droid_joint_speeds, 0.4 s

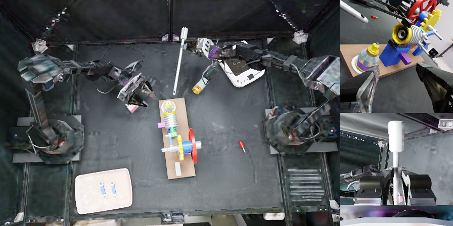R joints -48 9 30 -64 -31 -55, 314 -49 165, 28 88 -39, 15 -44 -89, 6. L joints 50 26 35 -88 82 119, 126 96 104, -61 -78 -14, -70 45 55, 54. Camera -158 24 1053, 23 -1 -97, -4 -100 0

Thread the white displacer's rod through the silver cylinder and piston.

[-0.02, 0.40, -0.22, -0.24, -0.64, 0.27, 1.00, 0.00, 0.00, 0.00, 0.00, 0.00, 0.00, 0.00]
